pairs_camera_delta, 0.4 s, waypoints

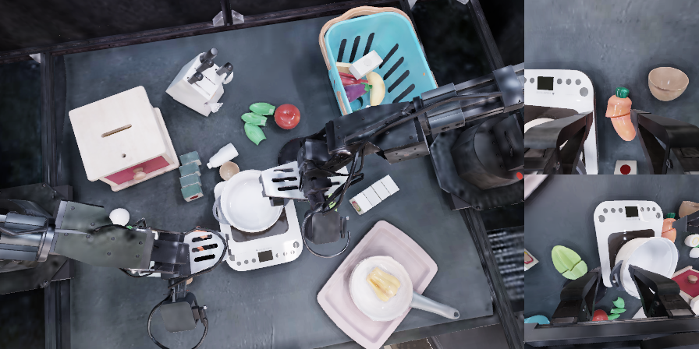R 47 48 632, -25 44 87, -95 8 -31, 47. L -105 145 627, 22 26 94, -96 23 17, 44. Camera 702, 1 -25 -97

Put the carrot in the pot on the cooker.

R: grip=+1 | L: position x=-7 y=+0 z=+5 rotation rx=+0.1 ry=-1.1 rz=+0.1 grip=-2
